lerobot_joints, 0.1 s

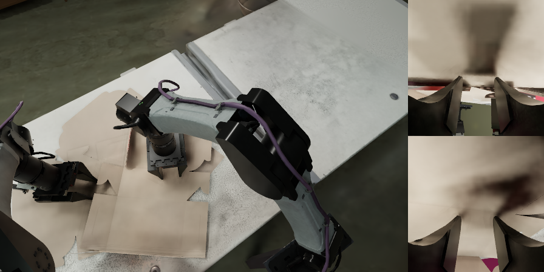R joints 23 127 94 -59 0 48, 346 -53 18, -2 0 -100, -42 -91 1, 43. L joints -2 144 120 -76 14 -55, 419 147 18, -17 -23 -96, 81 -58 0, 43. Camera 99 -1 685, 39 -25 -89, -54 -84 0
{"right_j1.pos": 23.2, "right_j2.pos": 126.7, "right_j3.pos": 94.0, "right_j4.pos": -58.5, "right_j5.pos": -0.3, "right_j6.pos": 48.0, "right_grip.pos": 50, "left_j1.pos": -1.7, "left_j2.pos": 143.7, "left_j3.pos": 119.8, "left_j4.pos": -75.6, "left_j5.pos": 13.7, "left_j6.pos": -55.0, "left_grip.pos": 50}

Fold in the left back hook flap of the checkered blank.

{"right_j1.pos": 23.3, "right_j2.pos": 126.6, "right_j3.pos": 93.1, "right_j4.pos": -57.3, "right_j5.pos": 0.4, "right_j6.pos": 47.7, "right_grip.pos": 50, "left_j1.pos": -1.0, "left_j2.pos": 144.3, "left_j3.pos": 120.6, "left_j4.pos": -77.1, "left_j5.pos": 14.2, "left_j6.pos": -53.7, "left_grip.pos": 50}
